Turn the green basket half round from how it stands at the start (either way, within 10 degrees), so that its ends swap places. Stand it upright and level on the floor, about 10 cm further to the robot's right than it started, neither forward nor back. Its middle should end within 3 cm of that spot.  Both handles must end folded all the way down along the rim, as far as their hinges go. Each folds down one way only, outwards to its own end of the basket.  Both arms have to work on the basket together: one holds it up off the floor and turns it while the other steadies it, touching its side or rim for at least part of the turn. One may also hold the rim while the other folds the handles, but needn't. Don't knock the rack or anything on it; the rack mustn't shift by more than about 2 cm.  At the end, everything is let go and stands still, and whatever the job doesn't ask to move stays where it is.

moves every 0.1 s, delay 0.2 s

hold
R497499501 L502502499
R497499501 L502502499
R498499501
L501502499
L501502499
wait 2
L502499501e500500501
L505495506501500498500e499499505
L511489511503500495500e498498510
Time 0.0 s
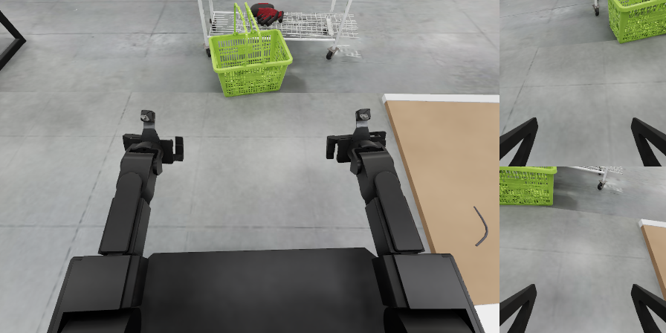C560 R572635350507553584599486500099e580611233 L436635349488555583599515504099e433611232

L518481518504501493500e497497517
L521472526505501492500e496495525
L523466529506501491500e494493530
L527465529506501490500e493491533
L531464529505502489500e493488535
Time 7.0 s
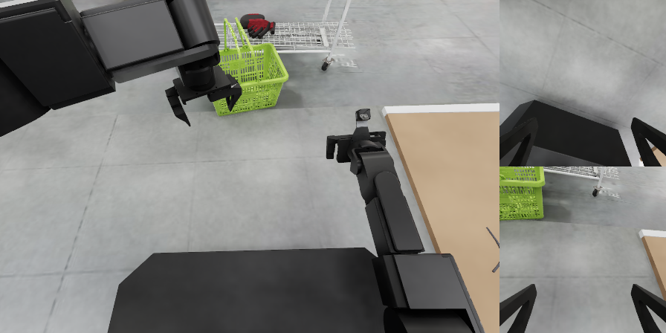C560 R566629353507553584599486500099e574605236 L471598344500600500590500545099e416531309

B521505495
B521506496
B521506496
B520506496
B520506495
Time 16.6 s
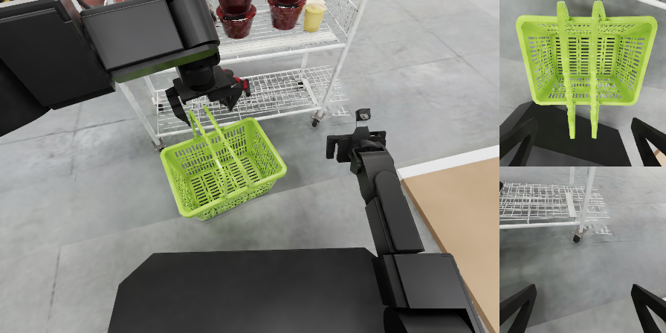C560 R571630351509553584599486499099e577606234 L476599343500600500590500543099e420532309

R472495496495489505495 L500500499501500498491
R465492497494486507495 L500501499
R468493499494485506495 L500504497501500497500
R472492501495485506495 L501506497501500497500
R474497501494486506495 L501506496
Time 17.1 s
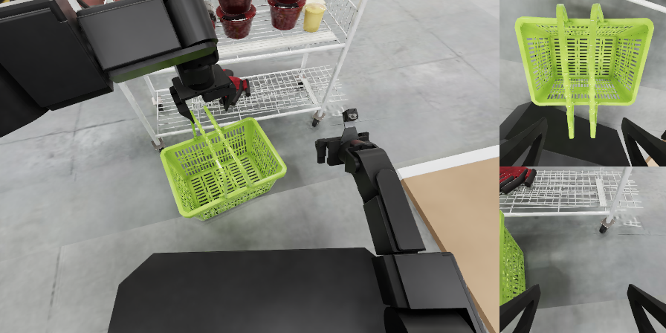C560 R557631348488563577599498517090e577606235 L476598344502600501590498543079e419533308

R475502501493486506495 L501505498501500497500
R476509500492485506495 L501506499501501497500e495515494
R480511501492486506495 L499508498501500497500
R482514501491486506495 L502511493499500496500
R481515502491486506495 L502510495500500497500
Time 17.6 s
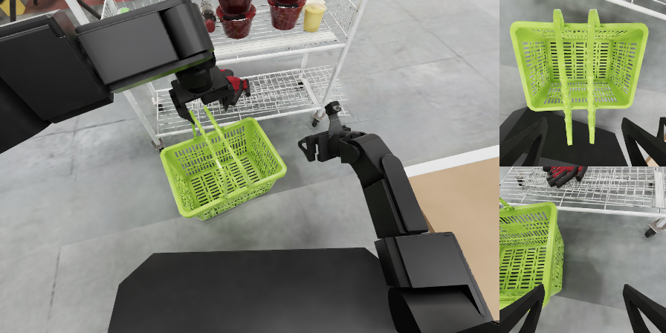C560 R541631348457567560588517544080e581603244 L475601344505600504590493543079e417538306

R483517504491487505495 L500509498501500497500
R484519503491486505495 L501511498
R485521503490486506495 L499512498
R487523504490487505495 L500513499
R485527506493493502495 L499516500
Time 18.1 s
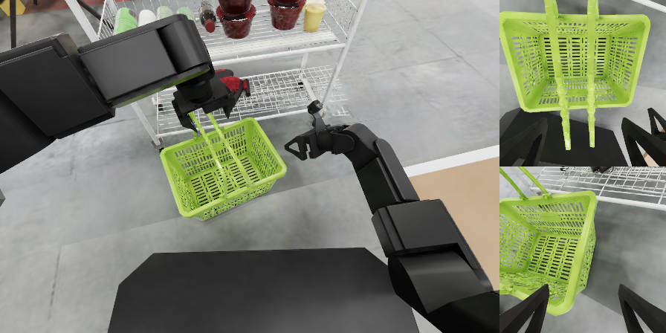C560 R531635349436566539572533562071e582599256 L476605343509599505590490542079e416543304

R482529506496499500495 L499519500
R484523499496499500495 L499515500
R480518497497498501495 L500513500
R484513504500499500495 L501512501
R486512504499499499495 L501513499
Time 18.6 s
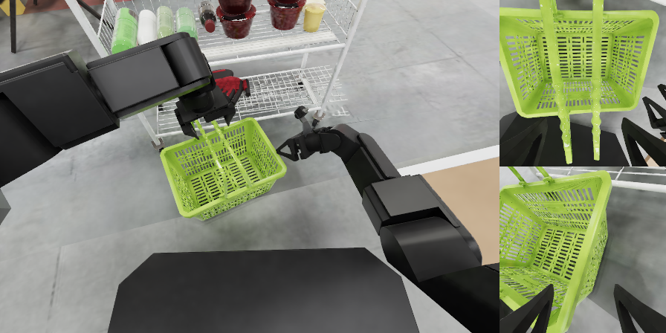C560 R524646352431566529565540565061e579595268 L476611343509599505590489542079e416547303

R488508501499499500495 L502510499
R489508499499499500495 L503508500
R492509500 L503507501
R490507501 L504508499
R489505501 L504508500
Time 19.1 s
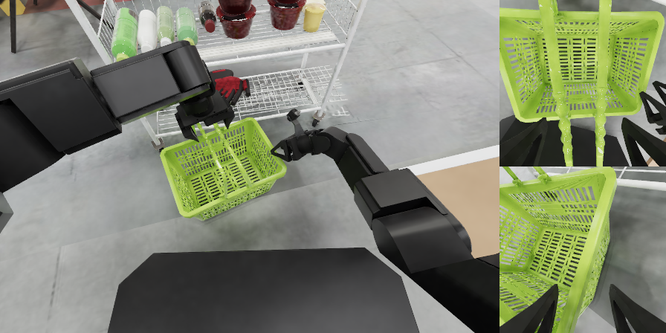C560 R520650354431567529566539564053e577594272 L475614343509599505590490542079e416549302

R490506501 L505508500
R491507500 L505508499
R491507500 L505508499
R493504499 L505506499
R494502498 L504504500
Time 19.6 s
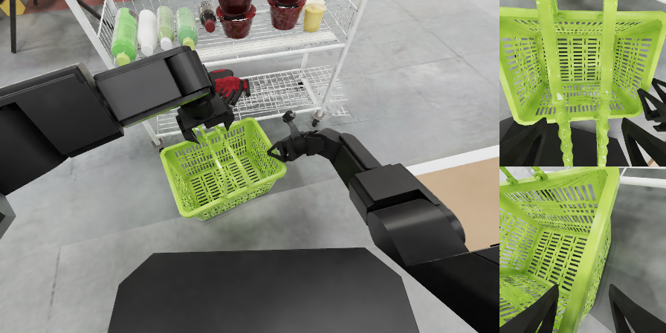C560 R518653355431567529566539564052e575592275 L475617343509599505590490542079e416550302

R496501498 L504503500
R496500498 L504503499
R496500498 L504503499
R496500499 L504503499
R496500499 L504502499
R497500499 L502501501
hold
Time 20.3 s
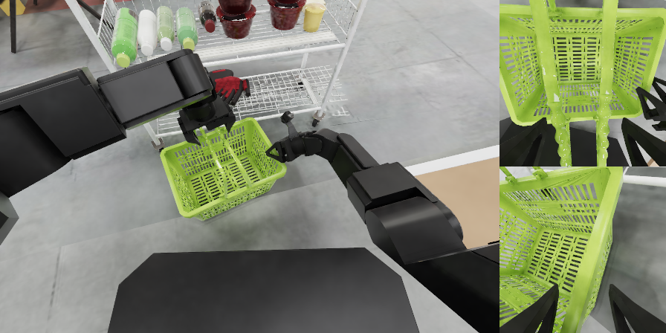C560 R516653355431567528565540565052e574592275 L476618342509599504590490542079e417551302

hold
hold
hold
R501501501500500500495 L501500500500500499460
R502501501499500500495 L502501501500500500460
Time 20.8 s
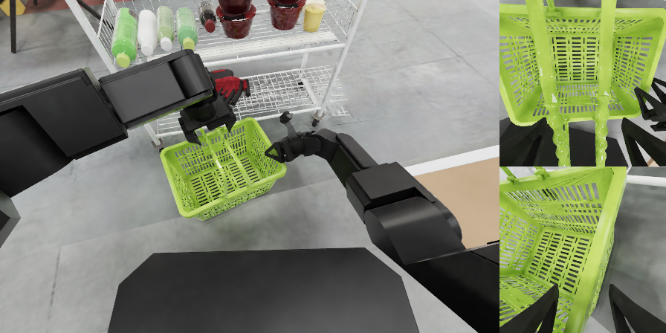C560 R516653355431567528565540565052e574592276 L476618343509599505590490543079e417551302

R502501502499500500495 L501501501500500500460
R501500502500501500495 L502501501500501500460
R501500501500501500495 L501501500500501500472
R500500500500500501495 L500500500500500501479
R501493499500500500495 L500493500500500500479
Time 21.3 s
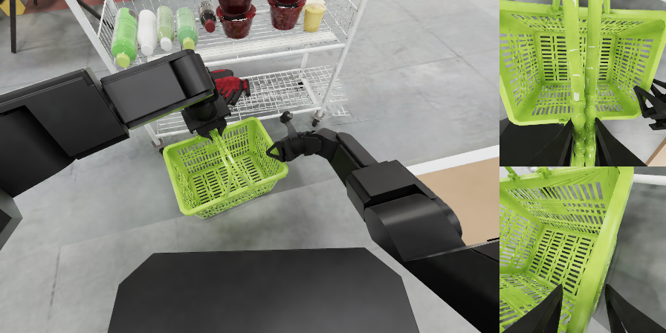C560 R517654355431567528565540564042e574592276 L477618343510599505590489542021e417552302

R502486500499500500495 L502486500500501500479
R505475498502504502495 L506478501501504500490
R514477491502508502495 L511471503501508500490
R518484477502512503495 L517468505503513499490
R526489472501516501495 L520470507504516499490
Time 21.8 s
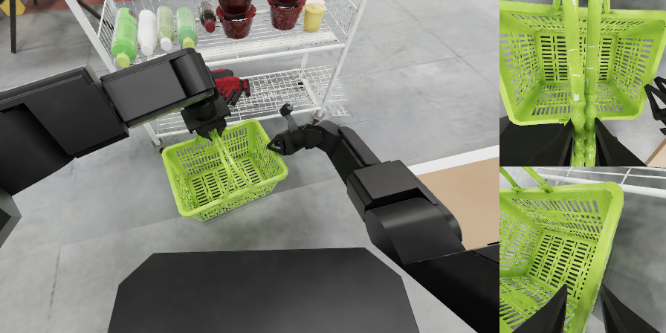C560 R516645356433568529567540563032e574595270 L477616341509600501591491540021e418548303

R527491469501517501495 L523478504503519499490e511465515
R523492467502518501495 L523483503503521500490
R521493467502519501495 L522485503503521500490
R518494466502519501495 L522487504503520500490
R512494467502519502495 L519488505502520501490
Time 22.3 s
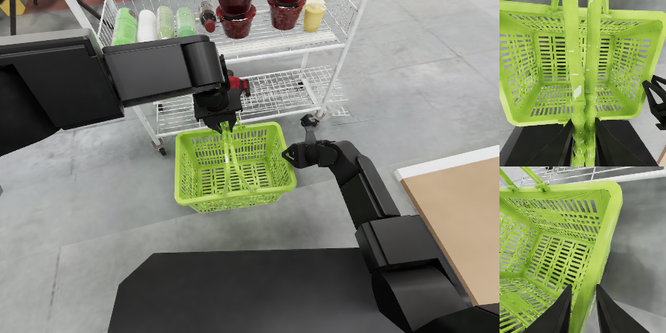C560 R530644343446569549584539538023e574604245 L487610342511599499599489509021e423537309

R509494471502517502495 L519488506502518501490
R505494480502510502495 L514488507503511500490
R503494484502509501509 L513488507503511499490
R502494485501511501500 L513488508502513499490
R498495481501511502500 L512488507502512500490
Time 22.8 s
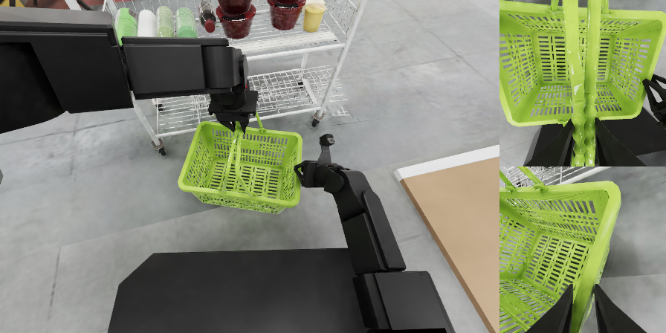C560 R536643332462568562591538514022e567608225 L494610342511599497598488483021e429531312

R500497486501507501500 L511490506502508500490
R499496488501506502500e499499486 L509490505502507500490
R499495491501507501500e500499488 L510488507502508500490
R495497486500505501500 L508488507502508500490
R496498487501505501500 L509489506502508500490
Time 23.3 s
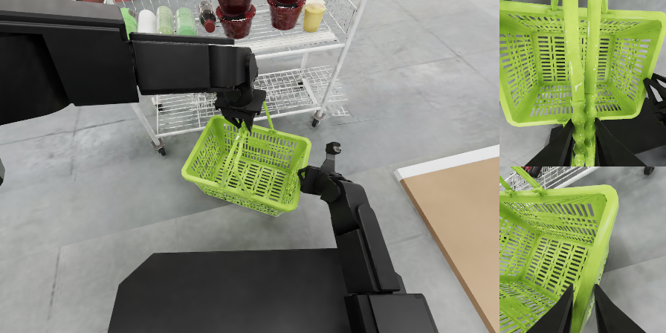C560 R537643328471568568592539500022e562608218 L497610343510599495595488469021e432529313

R495498487501506501500 L508489506502507500490
R495498489500505501500e500498489 L508489505502506499490
R496497492e506499493 L506489505502503499490
R494497494501497501500 L504489505
R497497495 L505489505
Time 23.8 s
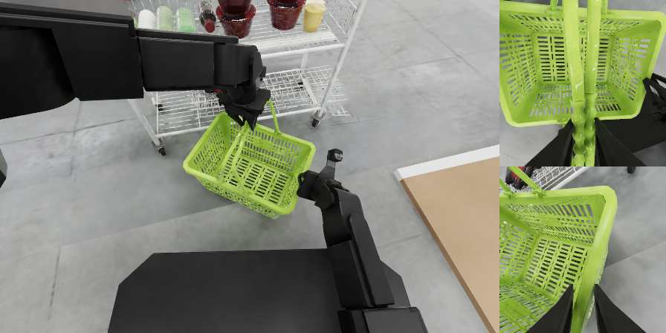C560 R536643325479568570592539490022e559608214 L499610344509599493591489460021e434528314

R498498495 L505489504
R498498495 L505489504
R498500495 L504491504
R498502496 L503494502
R500502497 L501497500
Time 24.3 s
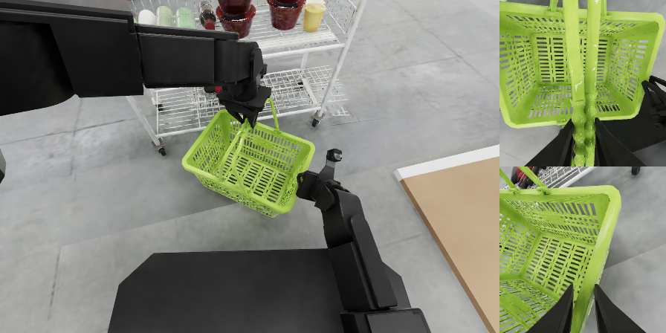C560 R535641324477567571591540492022e560608214 L499608345510599495591489459021e434527314

R501502498 L501497500
L501497500
L500498500
hold
hold
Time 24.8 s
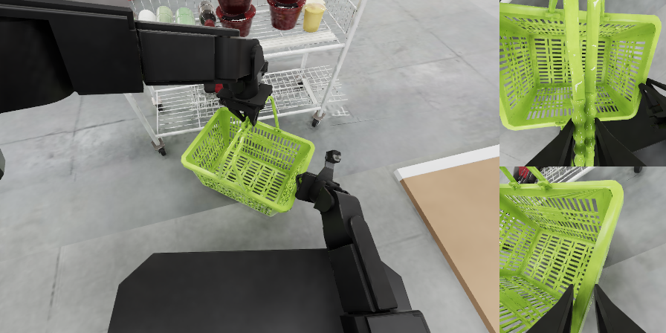C560 R535642323476567571591540492021e560608213 L500607345510599495591489459021e435526314

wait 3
R504498499500500499521 L502500501500505500490
R507496498500500499521 L505500502500510500490
R510490494500500500511 L503501505501513501490
R512486491 L501503507501516502490
R511481489e515496488 L498504506500516503490
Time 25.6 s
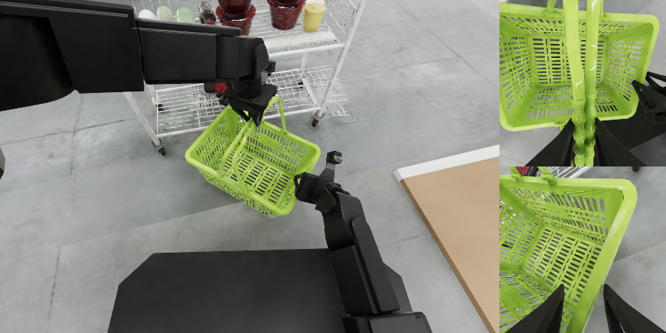C560 R536642322476568570591540492041e561608212 L503606344512599494585487448021e435525314

R512479488e515496487 L496504507501515503490
R508478485504497497500 L493504508502515503490
R503478484505495499500 L491504510502515503490
R503480486505493498500 L492504510501515502490
R505481492506493497500 L494503509501515502490
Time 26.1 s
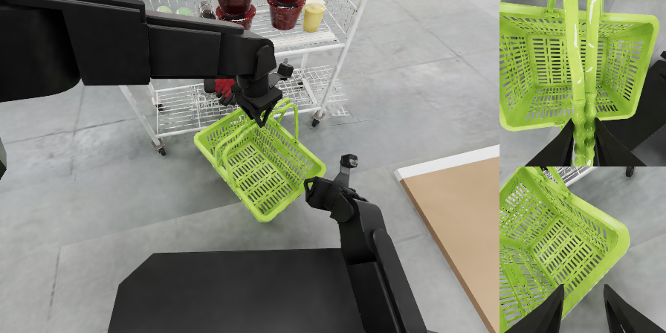C560 R540633314474566571592540496041e568605205 L505606344509599490559487420021e439523315

R502482496507492498500 L494503510501515502490
R501485497507492498500 L493503510501515502490
R501488498506492497500 L493503511502514501490
R500488499506491497500 L493503511501514501490
R498488500506491498500 L493504510501515502490
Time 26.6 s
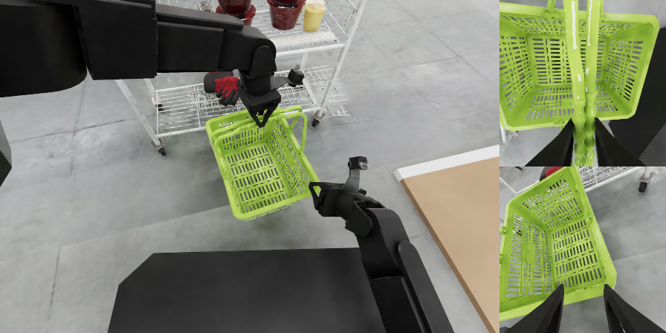C560 R541627311467560573593535513041e577602201 L505606344507599487528486405021e443522316

R499490501506492497500 L494503511502515502490
R497491502506492497500 L494503510501515501490
R497491503506492498500 L494503511501514501490
R497492505506492498500 L494503511501514502490
R497493507506491497500 L494503511501514502490
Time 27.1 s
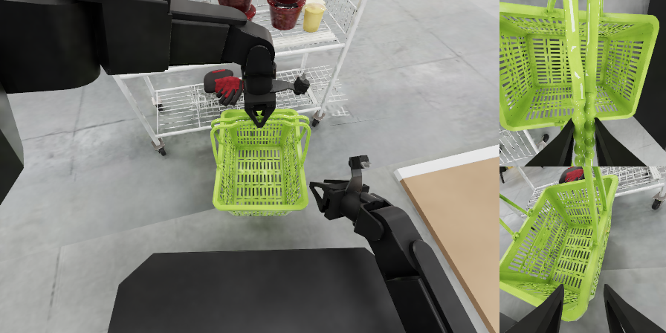C560 R540623311458555573591531529041e585600202 L506606344504599485497485401021e447522316

R496495508506491497500 L495502511501514502490
R498495512507492497500 L494502512500515502490
R497496513507492498500 L494503513500514502490
R497498513506492497500 L495503514501513501490
R497499513506493497500 L496503513501513500490
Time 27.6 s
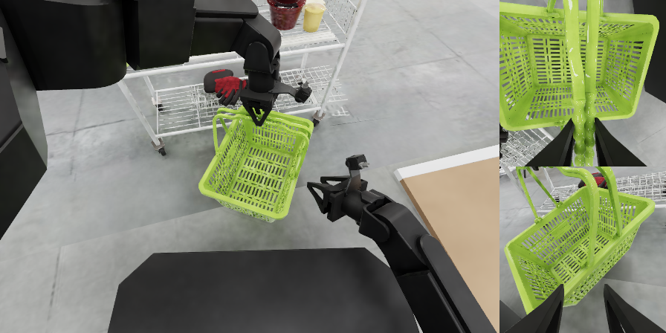C560 R537621311447548570585523548041e593598206 L505606346498599483460484410021e456522316

R497498514507492497500 L499504509499513500490
R497501513506492496500 L501506506498514499490
R498503514506493496500 L505510501496513498490
R496503514507492497500 L508511496495513496490e524490497
R496504513506492497500 L506513495497517499490e529481496
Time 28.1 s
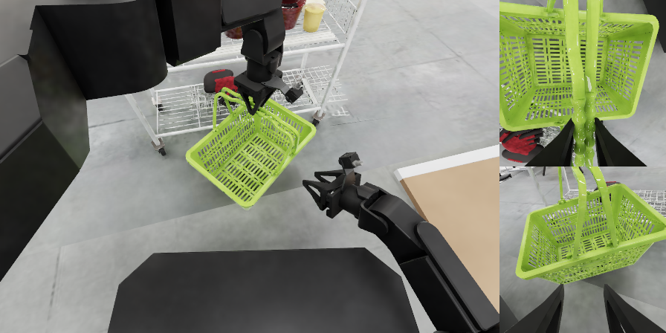C560 R535621314439543566578516561041e598597213 L503605353492599488435486426021e465522316

R498506514506493496500 L492512503503522507490
R497506514506493496500 L489512507503519506490
R496508513506492497500 L487516506502514505490
R498507514506493497500 L491515502501510504490
R500507513504495497500 L496513500501508502490e499512500
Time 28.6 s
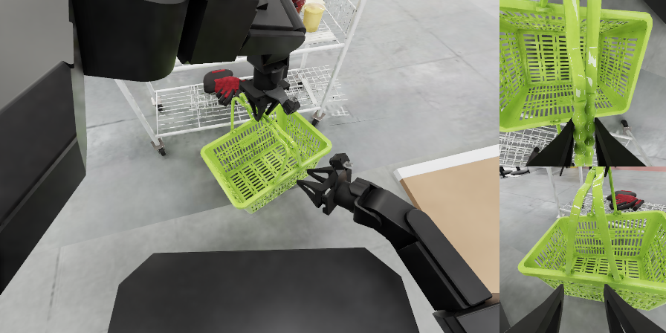C560 R531625316430539561567506574041e601596220 L505612352491599487415485449021e474519314

R500503511503497497500 L496510499500505502490e494513501
R500502509502499498500 L498513495
R499501510 L495518495497498499490
R499503510 L491518499
R497502511502499499500 L490516500
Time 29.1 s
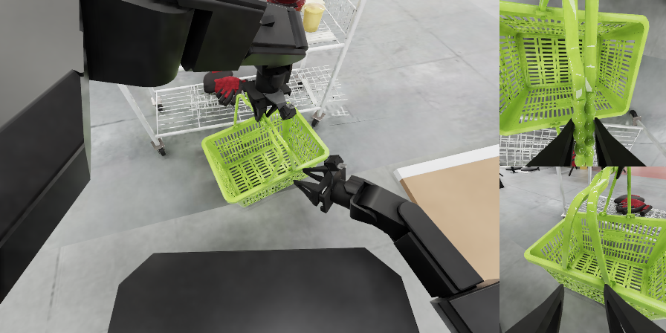C560 R530628318428539558564503577041e602596224 L507613352489599489411485458021e475521314

R497502511 L490519500
R498499510 L490519498e496519500
R498497509 L491519497e496519500
R497496508 L493517494498497500490
R498496508 L492515495498497500490
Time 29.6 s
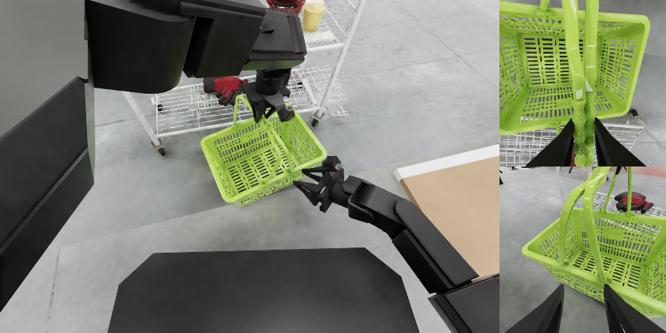C560 R531630319428539558563502577041e602596226 L506614354487599491410485458020e475523314

R498496508 L492515494497497500490
R498496508 L492515495497498500490
R497495506 L492514495497498501490
R498498503 L492514494
L493513494
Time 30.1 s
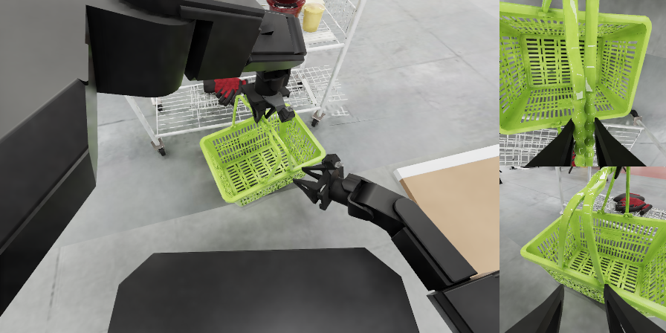C560 R530630321429539558563501577041e601596227 L506615354488599491411486457021e474524314

L494513494
L494513493
L494513493
L495513493
L494513493
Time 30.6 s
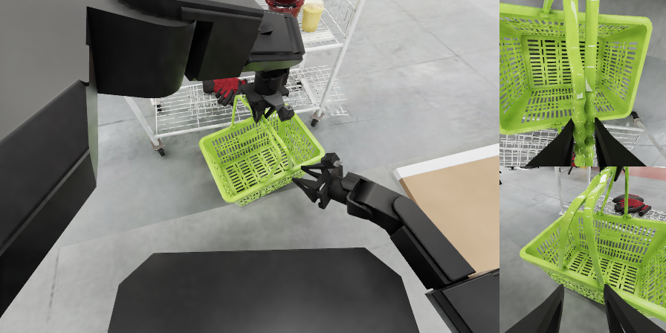C560 R530629321429539558563501577041e601596227 L506615354489599491411486456021e474524314

L495509493
L495505493
L494498494
L495491494498500503490
L495495498497501505490
L497497503499501504490
L498496508503500503490
L499495508503499501490
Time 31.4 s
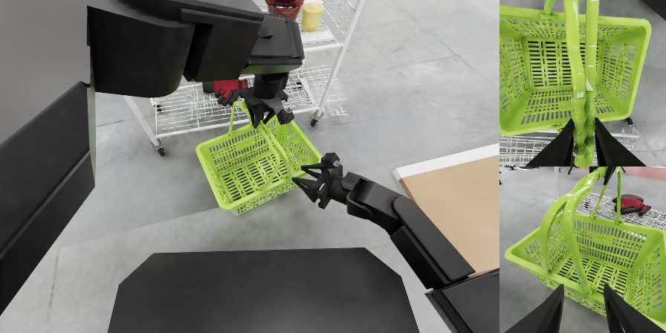C560 R530629321429539558563501577041e601596227 L505616349485597483412479458021e475524314

L499495507
L499495506
L499495506
L500495505
L501496504
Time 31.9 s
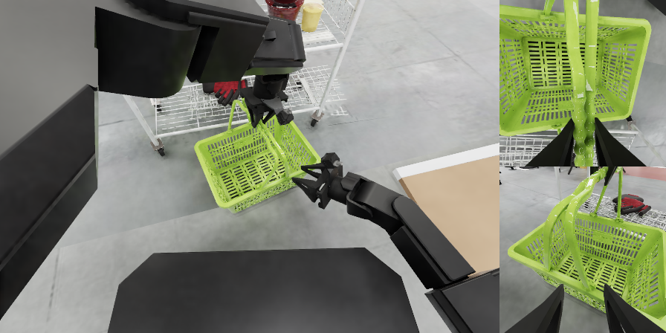C560 R530629321429539558563501577041e601596227 L504616351485598485412480457021e476524314

L501496502
L502496502
L502497501
L501497502
L500497501
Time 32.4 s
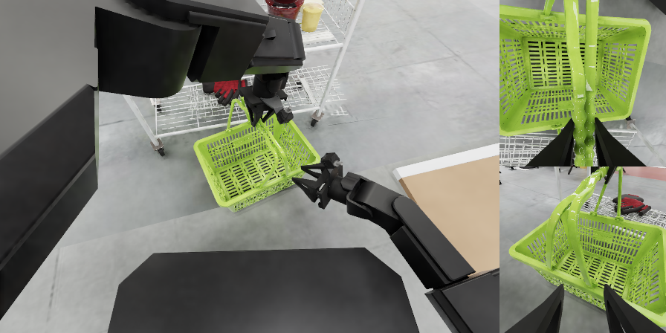C560 R530629321428539558563501577041e601596227 L504615351485598486412480456021e476524314

L499498502
hold
hold
hold
L498502498
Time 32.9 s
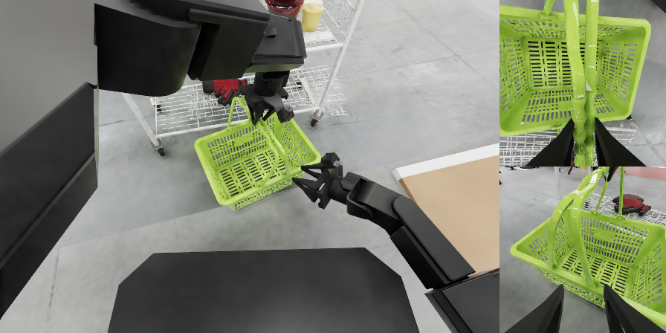C560 R530629321428539558563501577041e601596227 L504614352485598486412480456021e476523314

L496503496
L495505495
L495507492
L493508493
L493510493
L494513492
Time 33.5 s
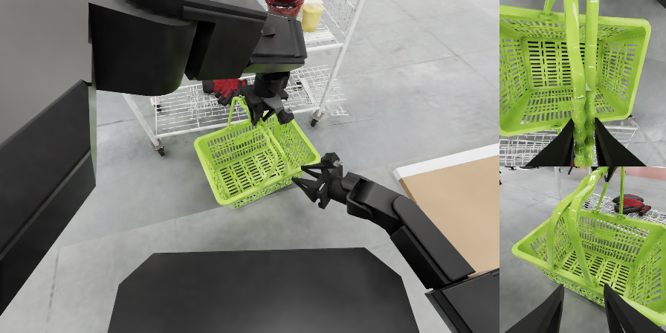C560 R530629321428539558563501577041e601596227 L504615352484598489412481457021e475523314

L495514492497499499490
L496512492497499499490
L495511493497499500490
L496509494
L495508495e493510501
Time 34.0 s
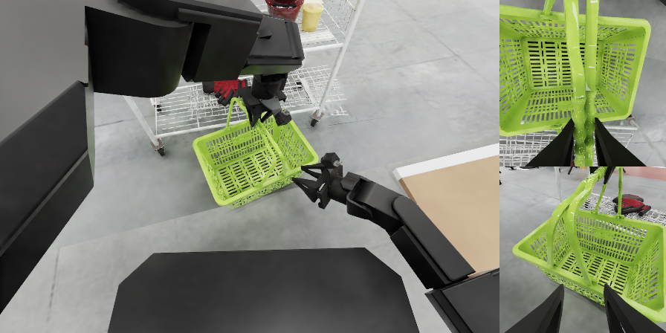C560 R530629321428539558563501577041e601596227 L503616352484598489412481457021e474524314

L495508495e493510501
L497510492497498499490
L497508494
L498506496
L498506496
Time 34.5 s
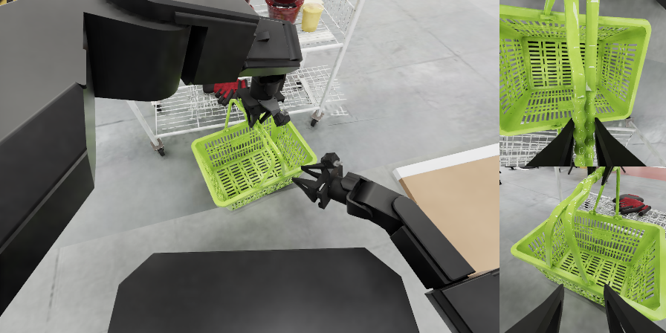C560 R530629321428539558563501577041e601596227 L502616351484598488413480456021e473525314

L499506496
L499505496
L498505497
L498505497
R495501504 L498505497499500500522
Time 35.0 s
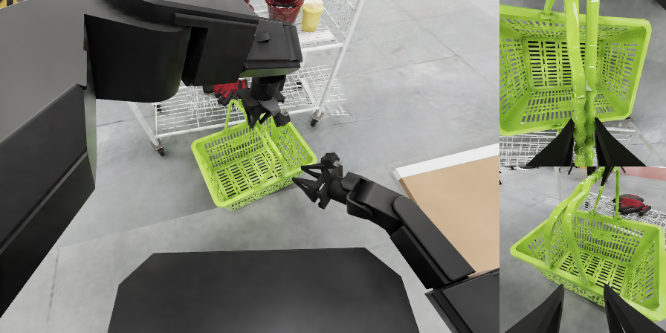C560 R530629321428539558563501577041e601596228 L502616351484598488413480456021e473526314

R491504508 L498505497499500500522
R485506512 L498493497499500500518
R484508514 L498476503
R483510515 L501467507503501497500
R482511515 L503461513506502495500
